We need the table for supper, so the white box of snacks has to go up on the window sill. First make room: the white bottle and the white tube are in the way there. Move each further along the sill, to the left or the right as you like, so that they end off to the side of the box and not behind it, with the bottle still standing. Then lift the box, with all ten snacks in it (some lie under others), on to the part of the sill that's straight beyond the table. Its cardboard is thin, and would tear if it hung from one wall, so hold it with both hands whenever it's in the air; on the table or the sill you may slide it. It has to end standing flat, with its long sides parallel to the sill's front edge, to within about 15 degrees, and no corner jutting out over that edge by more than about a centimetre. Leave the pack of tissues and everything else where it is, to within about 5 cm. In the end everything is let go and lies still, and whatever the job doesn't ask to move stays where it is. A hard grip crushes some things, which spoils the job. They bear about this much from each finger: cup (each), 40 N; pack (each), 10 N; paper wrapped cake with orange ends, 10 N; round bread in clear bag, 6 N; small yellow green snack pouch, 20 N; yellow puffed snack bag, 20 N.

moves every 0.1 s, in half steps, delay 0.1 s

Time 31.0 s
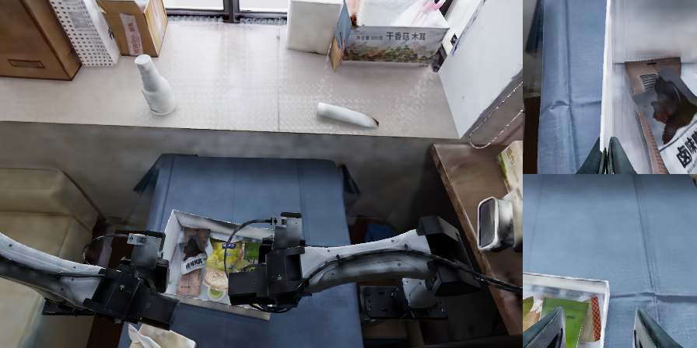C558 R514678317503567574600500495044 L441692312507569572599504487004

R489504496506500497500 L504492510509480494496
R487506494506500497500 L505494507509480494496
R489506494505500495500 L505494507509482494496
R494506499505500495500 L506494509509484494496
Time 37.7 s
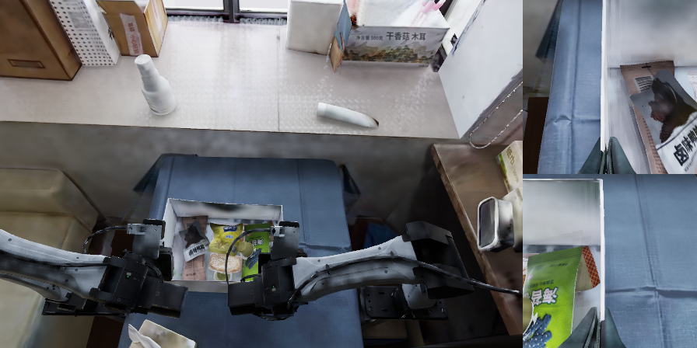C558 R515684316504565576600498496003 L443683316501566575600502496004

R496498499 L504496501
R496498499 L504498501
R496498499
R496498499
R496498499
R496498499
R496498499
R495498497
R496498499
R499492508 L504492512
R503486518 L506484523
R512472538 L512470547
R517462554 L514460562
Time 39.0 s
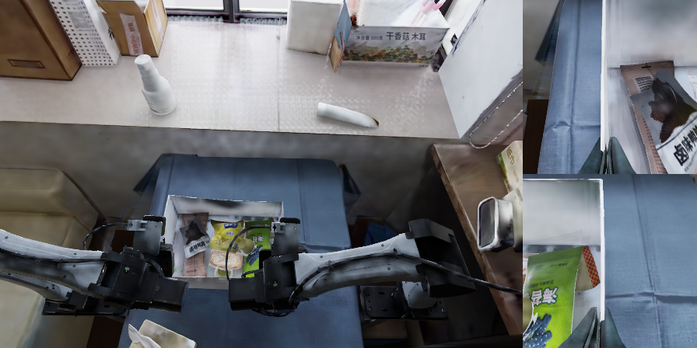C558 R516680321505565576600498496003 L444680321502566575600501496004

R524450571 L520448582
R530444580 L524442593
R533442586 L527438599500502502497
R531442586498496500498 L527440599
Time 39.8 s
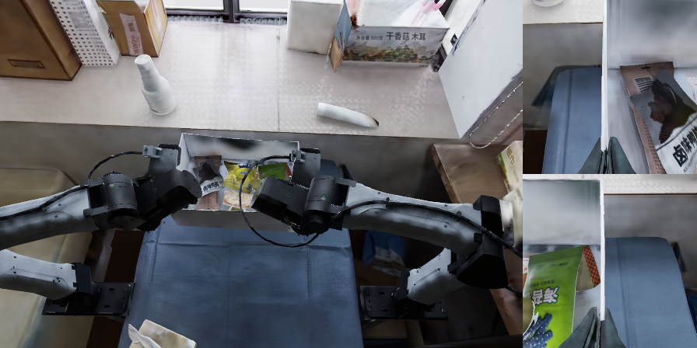C558 R525657351504562579600500495003 L453656353502562579600502496004

R526466593491494497498 L529474601490502500497
R522474598491496497498 L528484607490502500497
R513492603491494497498 L521502612490502500497
R504508609491496497498 L511516616488502500497
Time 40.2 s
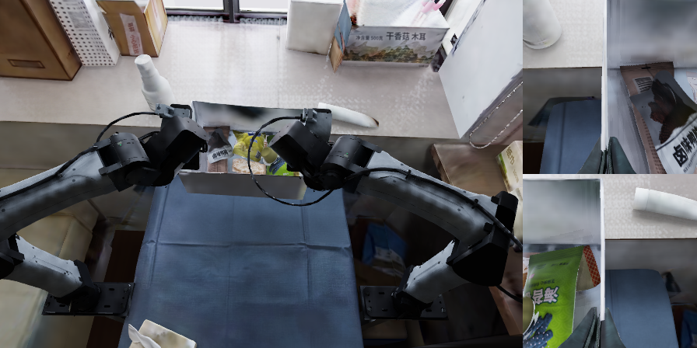C558 R530648370504561579600500495003 L459647371503561579600502496004

R496526610489496498498 L503532617488502500497
R494532609489496498498 L502540619488504498497
R494534609491496497498 L502542619489504498497
R492534611492496499498 L502540619489504498497
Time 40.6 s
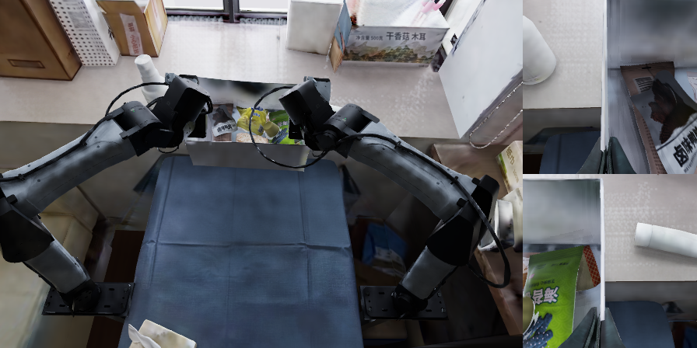C558 R531649392504562578600499495003 L459649393502562578600502496004

R492534611492496499498 L502540619489504498497
R492532611494496499498 L502538621489504498497
R490534609494496499498 L502538621491504497497
R489536607494496499498 L499540618491504497497
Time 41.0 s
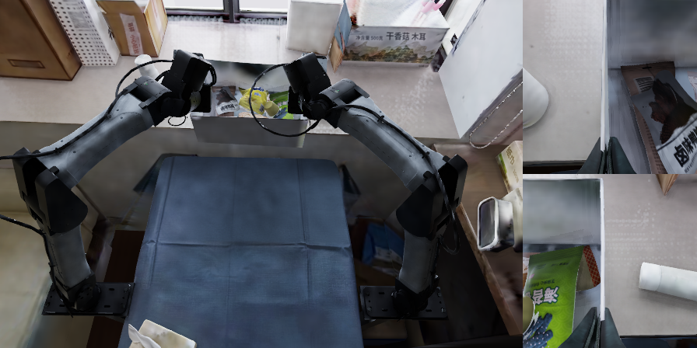C558 R531650413504562578600500495003 L460650414502562578600502496004

R487542589492496499498 L498546600489504496497
R488546575492496499498 L500552585489504496497
R487546557492498499498 L501552567489504496497
R488544547494498499498 L500552559491504495497
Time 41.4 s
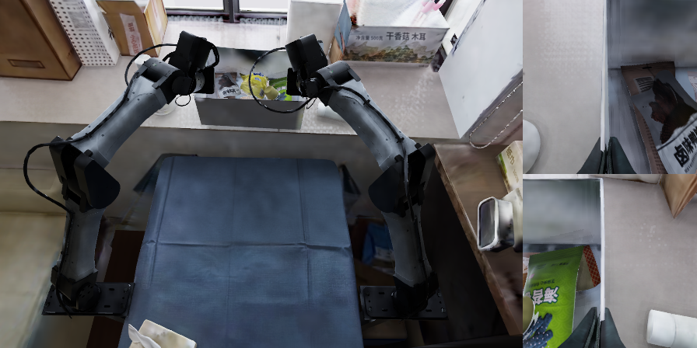C558 R532653426504563577600499496003 L460653426501563578600502496004

R487546529494498501498 L501552540491504495497
R488550514494498501498 L500554526491504495497
R487542504494498499498 L498548514491504495497
R488540498492498499498 L500544510491504495497
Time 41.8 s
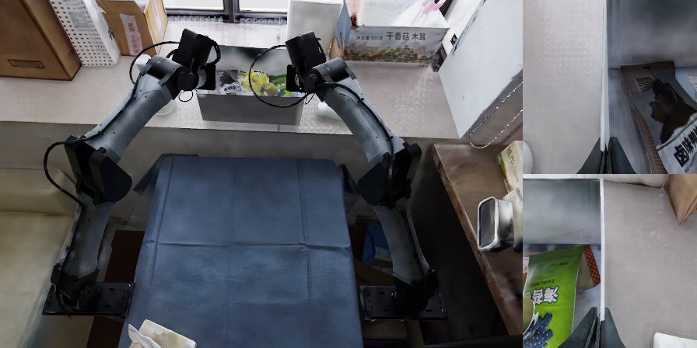C558 R531655430503562578600500496003 L460654431501562579600503496004

R491538493492498499498 L501548506489504496497
R489538494492498499498 L501546506489504496497
R488538492490498500498 L501546504487504496497
R492534489491498497498 L503544504487506494497
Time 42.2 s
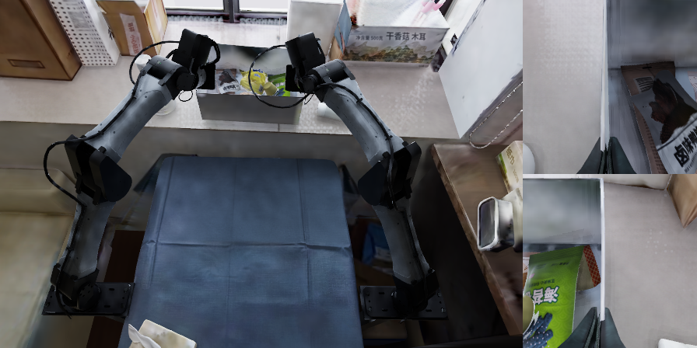C558 R531657431503563578600501496003 L459655431501562578600503496004

R494530491491500497498 L505542503489504494497
R497524492493500497498 L504534501491504493497
R498506498 L502516502495504495497
R496504499 L500508500
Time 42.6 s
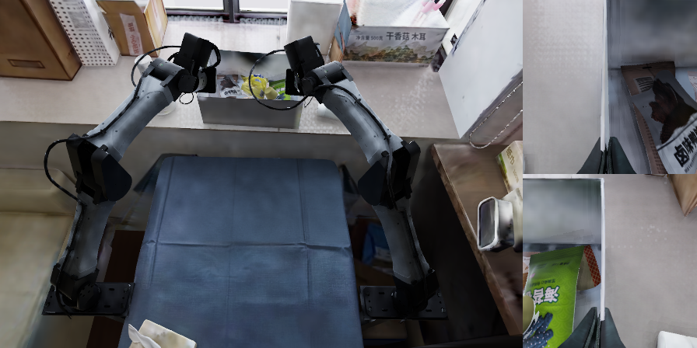C558 R532660430504565576600499495003 L460660432503565576600502495004

R494504499 L498506498
R494504499 L500504498
R494504499 L500504498
R494502499
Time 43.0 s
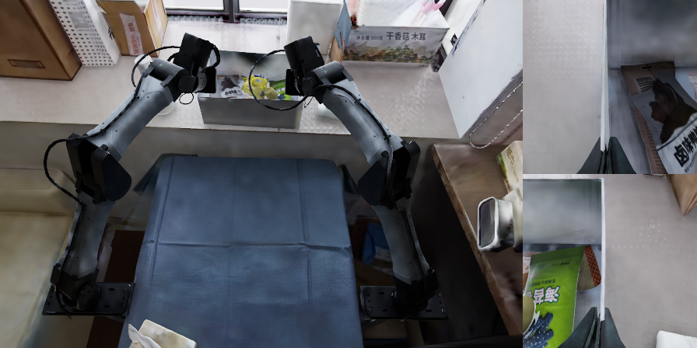C558 R532660430504565576600499495003 L460660432503565576600501494004

R496502499
R496502501
R496502499
R496502501
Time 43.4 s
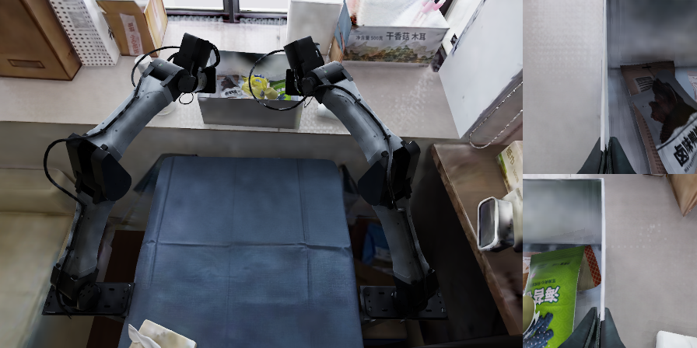C558 R532660430505565576600499495003 L460660432504565576600501494004

R496502501500498500530 L500500498498500500529
R496502501500498502530 L500500498498500500529
R496502501499500504518 L502498500500500498518
R500502502499504508500 L512494498
R501496504502506510500 L514494498
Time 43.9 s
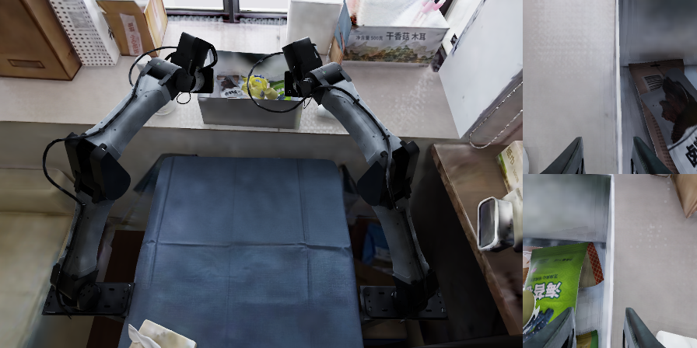C558 R531661429504565575600495498031 L458661432502566575600502495032

R501496504502504510500 L514494498
R502482500504504510500 L510482496503500495500
R505472495503502508500 L505472493505500495500
R508450488508502509500 L502454488507500495500
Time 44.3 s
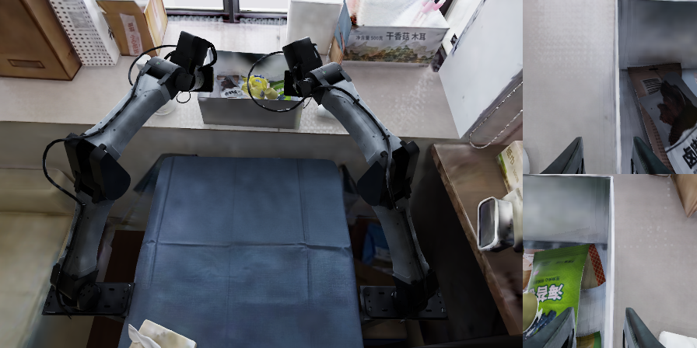C558 R530660430504565576600498497031 L458659432503565576600501495032

R512426484512502510500 L499432482511500492500
R514402477516500512500 L496408474514500489500
R516382473518500513500 L493394471518500489500
R516388451516500512500 L495406448514500489500
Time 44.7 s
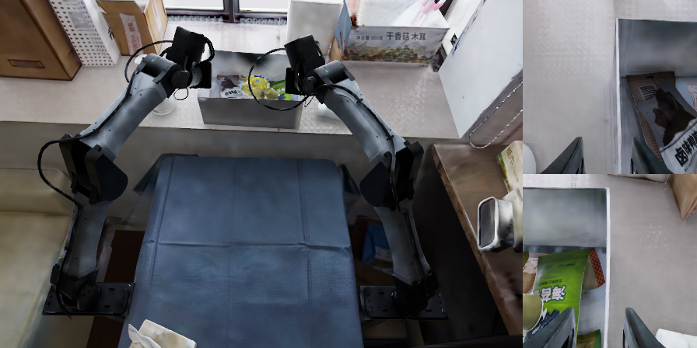C558 R531653428502562578600501497031 L457650431505561579600498495032

R513406431514500510500 L498430427509500492500
R508426412510500509500 L501460411
R502438402507502505500 L501476409
R505450420507504503500 L498488425
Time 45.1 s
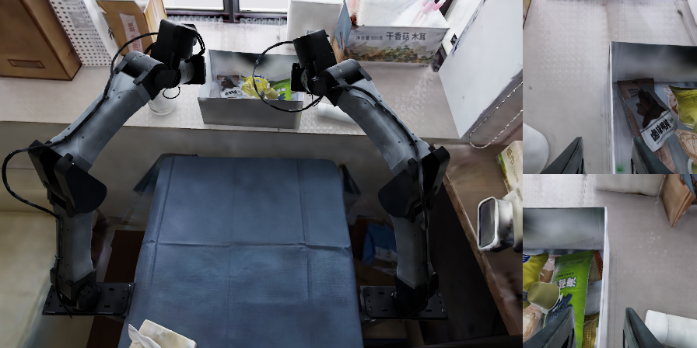C558 R532644416498560580600504499031 L458640418508557581600496493032

R511460441507506503500 L495492444
R517472467506506501500 L495500468
R515476483506506501500 L495506485
R512476490506506501500 L496508490
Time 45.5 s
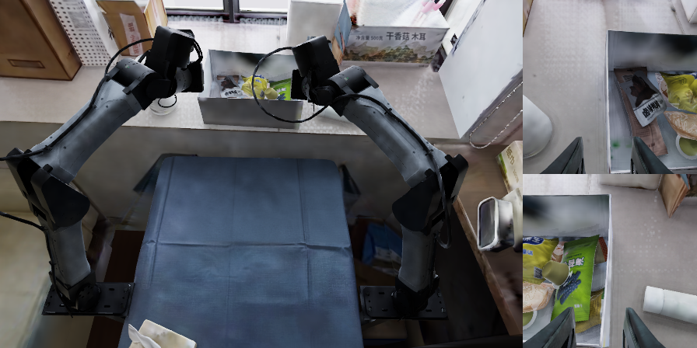C558 R531642410499560580600504498031 L457638412508557582600495493032

R511474490506504501500 L497508492
R511474490507504503500 L497508492
R511474490507504503500 L497508492
R509476490506504501500 L499502494
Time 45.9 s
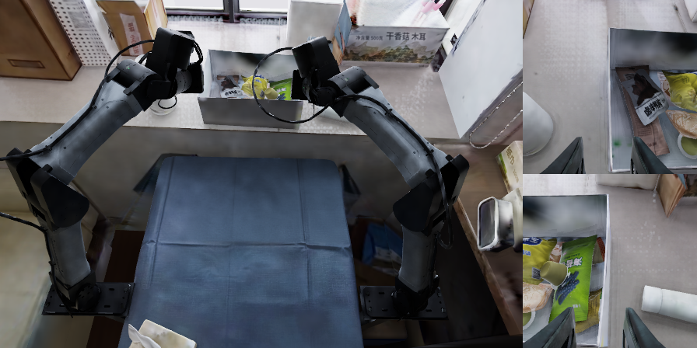C558 R532641410499559581600505497031 L457639412507558581600496494032

R507482495 L499496496
R504492497 L499496496
hold
R500504500
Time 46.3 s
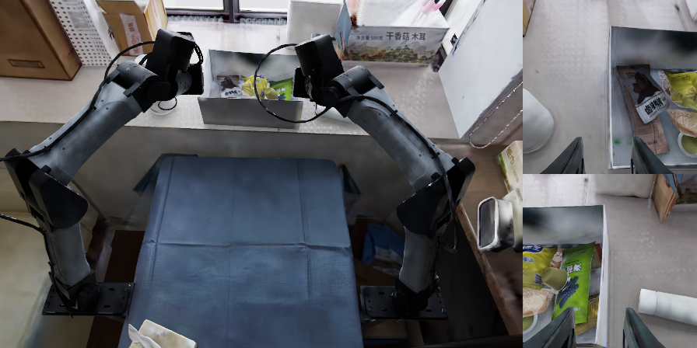C558 R533638409500557582600505496031 L457638411507557582600495495032

hold
hold
hold
hold
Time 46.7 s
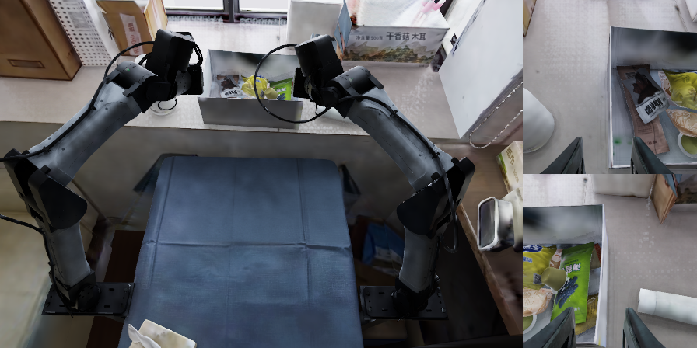C558 R533638409500557582600505496031 L457638411507557582600495495032

hold
hold
hold
hold
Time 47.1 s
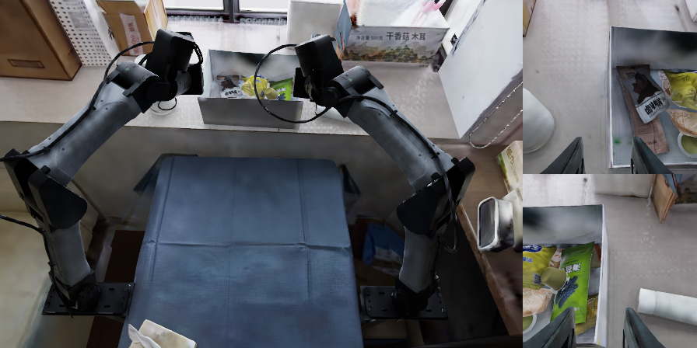C558 R533638409500557582600505496031 L457638411507557582600495495032

hold
hold
hold
hold
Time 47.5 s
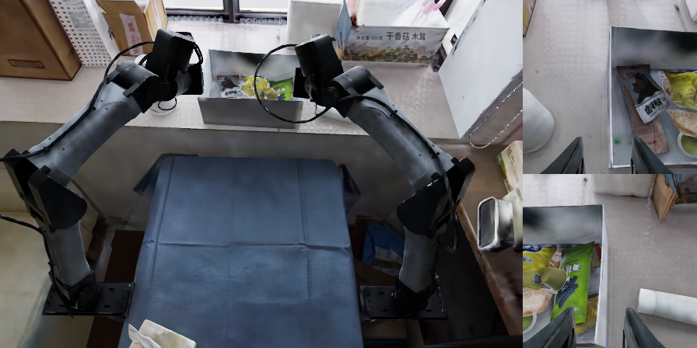C558 R533638409500557582600505496031 L457638411507557582600495495032

done
